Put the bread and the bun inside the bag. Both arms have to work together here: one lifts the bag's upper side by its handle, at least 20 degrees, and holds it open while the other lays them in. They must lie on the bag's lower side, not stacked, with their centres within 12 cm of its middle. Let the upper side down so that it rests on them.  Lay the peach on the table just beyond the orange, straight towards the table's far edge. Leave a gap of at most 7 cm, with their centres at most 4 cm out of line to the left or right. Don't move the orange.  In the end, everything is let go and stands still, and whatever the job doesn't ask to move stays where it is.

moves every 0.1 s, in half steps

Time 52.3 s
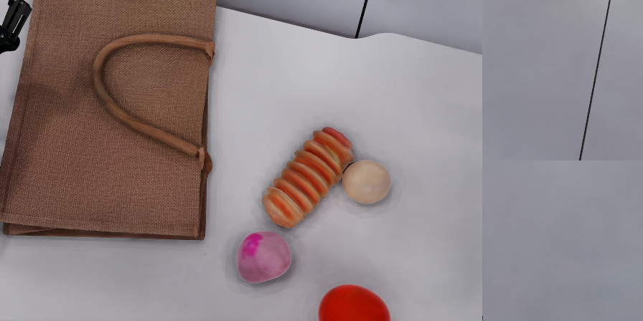C569 R584705343514493599598515487055e558665238 L434692377528479594591474467054e417664273

R489500494502496510500 L510528490491502496477
R477500488502492520500 L519554482484502491477
R475502484500492524500 L524570477480504490486
R484506479498494525500e536502453 L527568473480504490500
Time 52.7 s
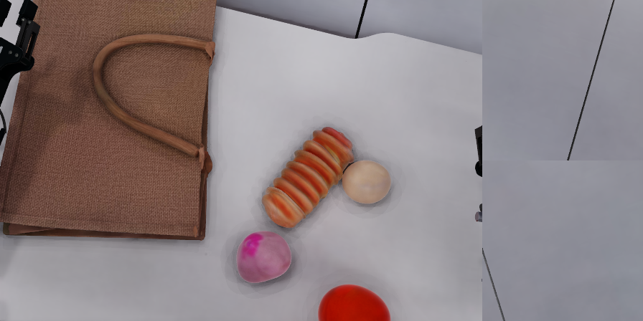C569 R578705341509493599595529493055e562666231 L438701374529487595588465469032e418665272

R486508478498492523500 L527568471480502490500
R485504483500492522500 L529568468479504488500
R476504480497490527500 L529546482477506486500
R465504478496486531500 L528528499474508482500
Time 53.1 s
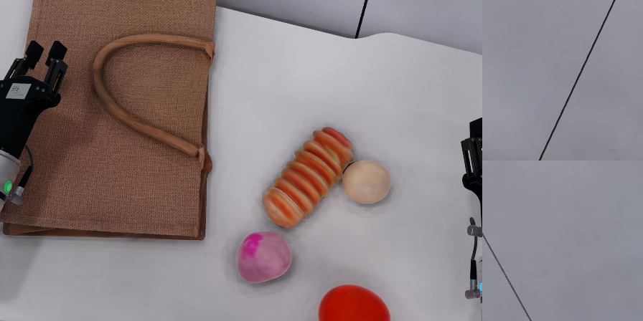C569 R572705338502495600588548500055e567665225 L444715368532501595583451473032e418663273

R469506475494486532500 L525502514474508482500e458432589
R469504475492486532500 L521498516475508484500
R465504476490484532500 L527498511475508484500
R469506477487484531500 L528500507473506485500
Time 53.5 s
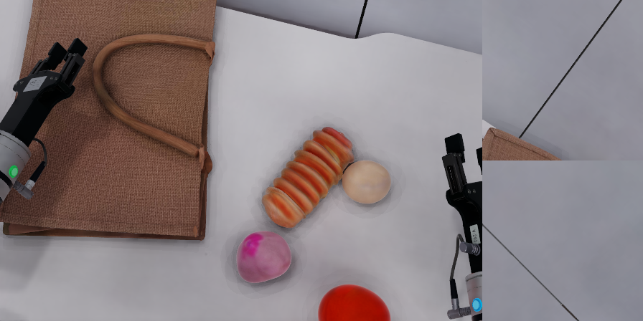C569 R563706333491501600572569506055e573662219 L450716369538516591574436480032e412651287

R467504478485484529500 L529498505471506485500
R467504478485484527500 L529494505471506485500
R469504475481484528500 L529492503471504485500
R469504477480484526500 L531494500471504487500
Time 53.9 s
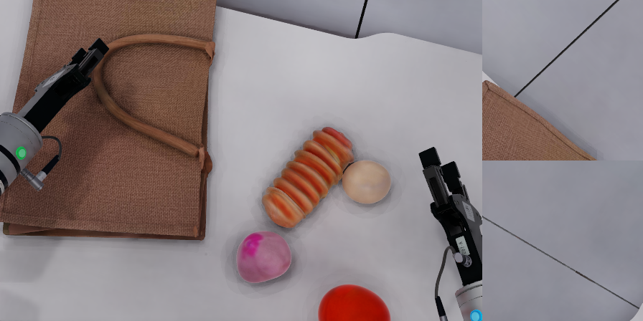C569 R554707329477509597553585504055e581657217 L457717368544531584565424494032e410639296

R469504477478486524500 L532494496471504487500
R466502480476486523500 L533494494472504489500
R464500480473486521500 L533496492470504491500
R466500480473486519500 L535496491468502492500
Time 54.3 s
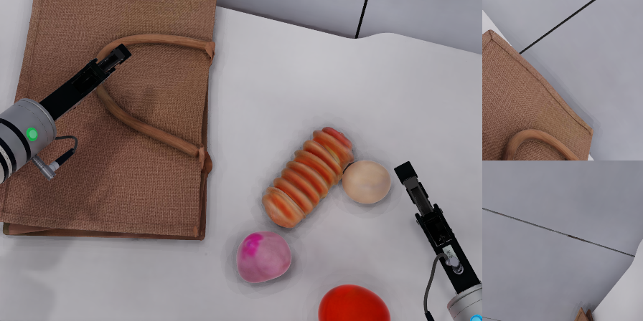C569 R546708324465522591536593492055e588648217 L464717365549546574558420511032e410628301

R464500480471486518500 L534494488468500492500
R466500482470486514500 L534494486468500494500
R464498482468488512500 L533496482469500496500
R464500482467490510500 L533494480469500496500
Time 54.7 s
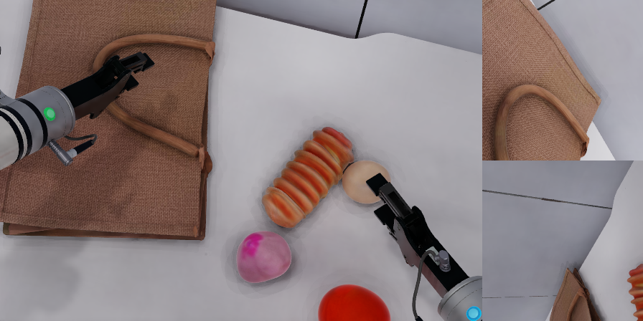C569 R537709319453537580526592472055e594638222 L472717361551560561554422531032e412618304

R462500481465492509500 L532496476467500500500
R464500480464492505500 L532496474468498502500
R462498481464494503500 L533494471468496504500
R464498482464496501500 L530496466467496506500
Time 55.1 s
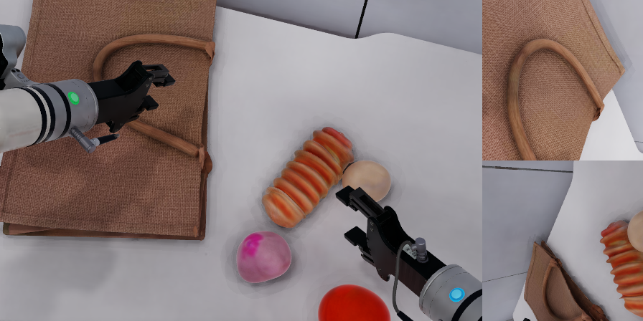C569 R529710314448555565523583448055e597628230 L478718354549574545554433551032e417608305

R462500481463498499500 L530494464469494510500
R462500483464498494500 L526494465472494513500
R459504475462500495500 L531490460472494515500
R456504473462502493500e481490552 L527488458475492519500
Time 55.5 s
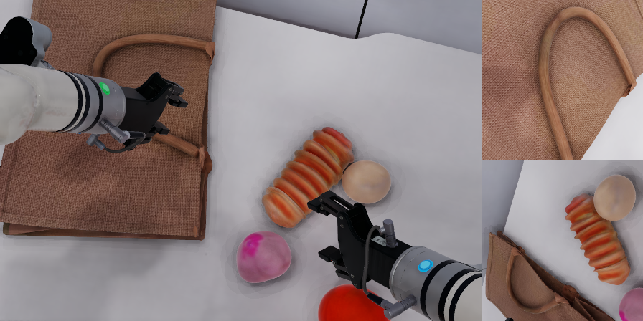C569 R522710310451572548523564427055e595624238 L481718346538588530556452568032e430598305

R455502476463502488500 L525478459482490522500
R456498482467502486500 L523470459486490525500
R454498480468504483500 L521462461491490526500
R456500480468506482500 L518458464497490527500
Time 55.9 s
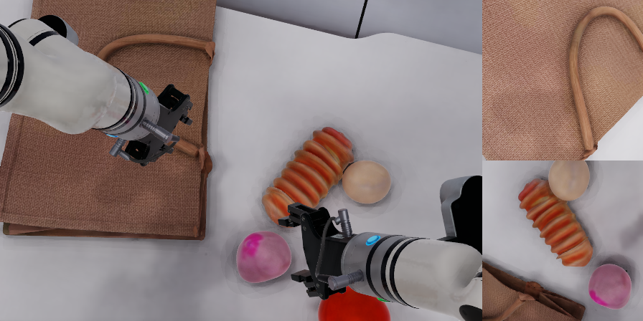C569 R514711305461587529524540412055e588620252 L483712339518595524554470578032e450587297

R470496491484502491500 L514474479499496516500
R472496493486502490500 L511476484503496516500e541482468
R479502486481508487500 L495474487506490519500e542480462
R469498487484504489500 L501472486508500519500
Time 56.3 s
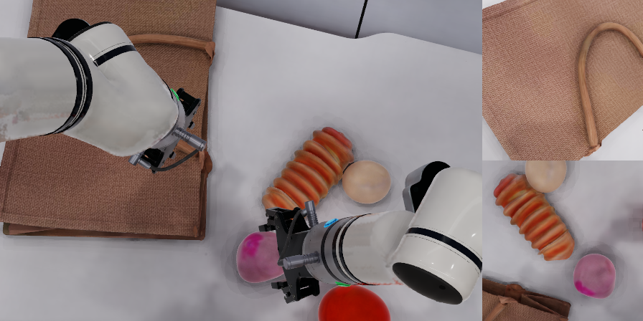C569 R509711303469593519522527406055e579618261 L484706335504596527553475581032e461583289

R482500491490500492500 L500484490504498509500
R484500493493502493500 L501488492505498507500
R488500492490504492500 L495486495506496509500
R486500492490502492500 L501486494506496509500
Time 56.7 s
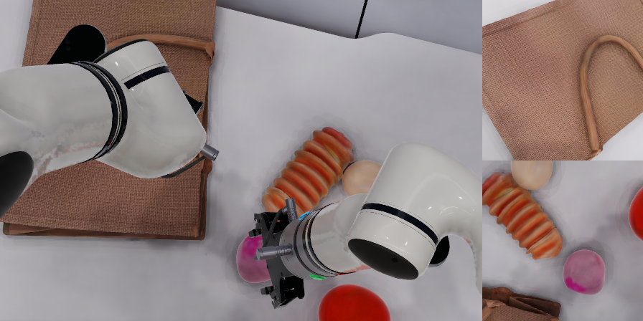C569 R507711301475596514521520404055e573617266 L483704334498595530552475582032e466581284

R487500494493504493500 L499486496505496507500
R486500492493504493500 L499486494505498507500e513494481
R486500492493502493500 L497486494506496509500
R489500494493502495500 L499490496505498507500
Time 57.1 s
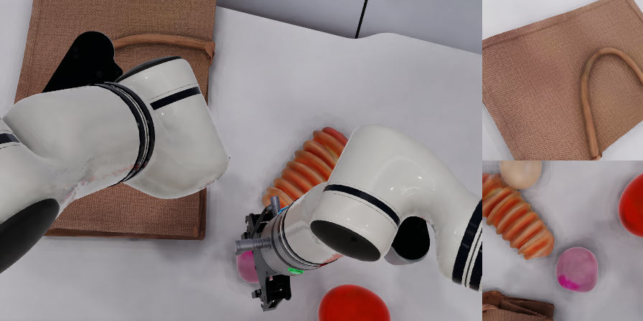C569 R505711300480598509519513403055e567616270 L483701333492594534550474583032e470580279

R493500495 L502494500
hold
hold
hold
R504514509499500496500 L486524515
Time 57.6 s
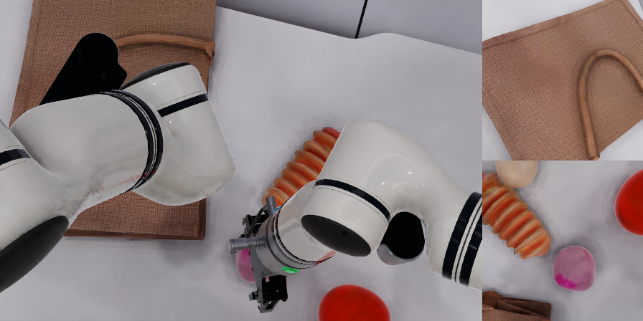C569 R504712300481598508518512402055e565616271 L483701334491593535550474582032e471581278

R508530519499502492500 L475546531
R508538521496504491500 L470560536
R506536521497502492500 L470560534
R506536519497502492500 L470560534500502498500
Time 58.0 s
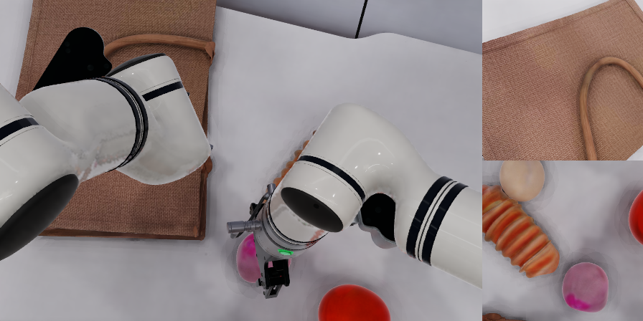C569 R507719305487599507517509402055e559620272 L477711341491593536551473582032e469590285

R505538517494504491500 L470560536
R503536514495504493500 L470560534
R502534510497502492500 L470560534
R504534509497502492500 L470562534
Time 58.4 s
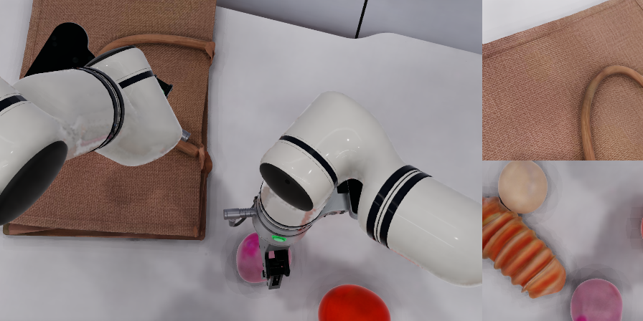C569 R508726309493600504514505401055e552624274 L472723349493593536551473581032e465601292

R501534508497502492500 L473562529
R500532502497502494500 L475558519
R496528501497502496500 L480550514500500500500
R498516500 L487530506
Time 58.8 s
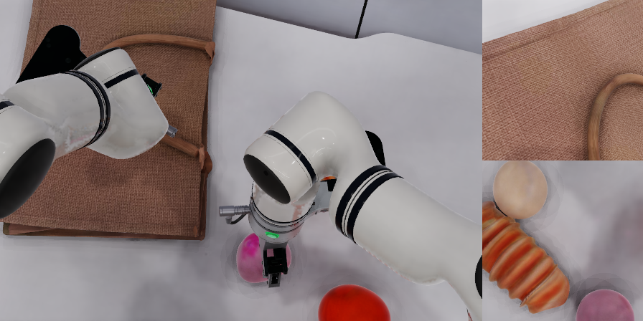C569 R509732310497600503512503401055e546628274 L468733354492593536551473582032e461612296

R498514498 L494526501
R500516500500500498500 L501526504
R500516498 L498528500
R500512498499500496500 L496524499
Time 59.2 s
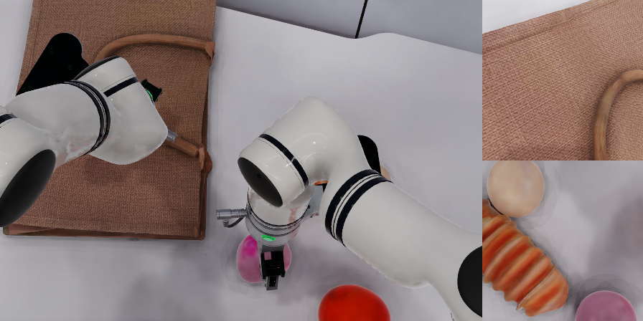C569 R508735310498600502512502401055e544629274 L468737355493593536551472581032e460617296

R500510502 L496518499
R500508500 L496512499
R500508500 L498512500
R500510500 L498514500
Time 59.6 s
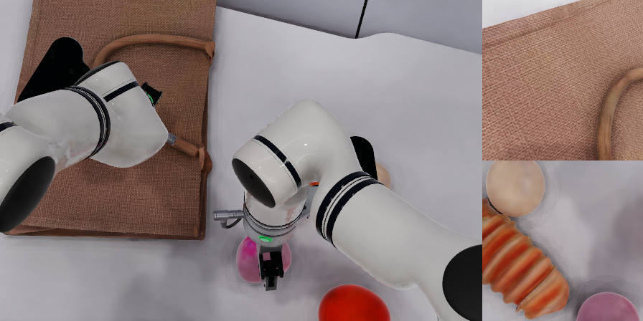C569 R508736310499600502512502401055e542630273 L468740355493593536551472581032e459620296

R500514500 L498516498
R502512500 L498514498
R502506498500500500460 L498508498500500502468
R502504500500500500460 L497506492498500502468
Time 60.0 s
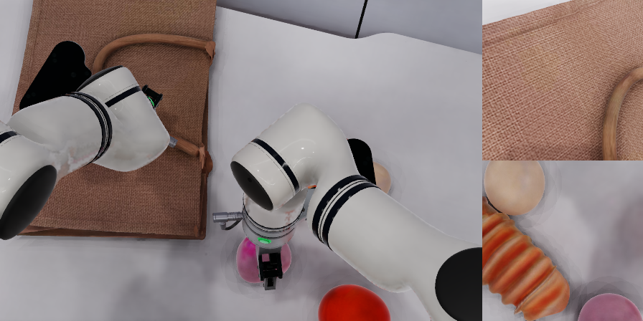C569 R508737310499600502512502401051e541631273 L468742355492593536551472581013e459622295

R502502500500500500460 L499502496498500500481
R502502500500500500460 L500500500500500500493
R502502500500500500460 L498500500500500500494
L500500500500500500494
